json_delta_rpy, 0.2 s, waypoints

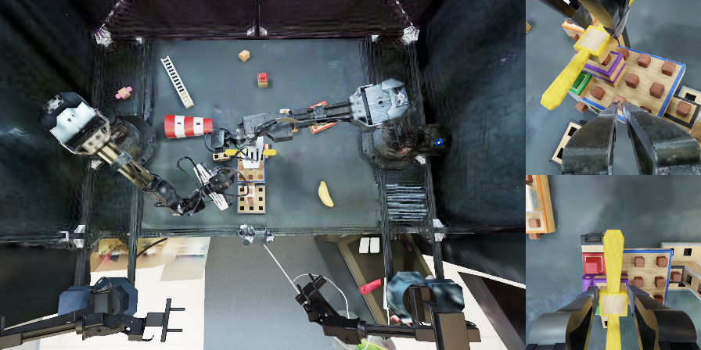R -66 13 137, 0 -2 -100, -100 2 0, 30. L -127 78 122, 55 -64 -53, -82 -54 -21, 0. Camera -310 -5 1035, 19 -1 -98, -1 -100 1

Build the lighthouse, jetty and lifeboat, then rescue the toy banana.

{"right": {"position": {"x": 1.8, "y": 1.7, "z": 1.9}, "rotation": {"roll": 0.5, "pitch": 0.3, "yaw": 0.1}, "grip": 0.30}, "left": {"position": {"x": 0.0, "y": -0.1, "z": 0.2}}}
